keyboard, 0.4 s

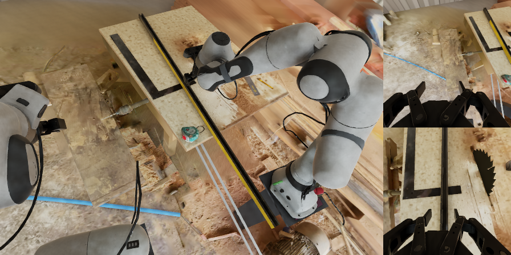R 114 865 784, -16 96 24, 89 3 46, 62. L -344 595 308, -19 88 43, 92 1 38, 88. Camera 992, 11 85 51, 99 -12 0

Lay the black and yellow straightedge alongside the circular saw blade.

R> a1 w1 x1
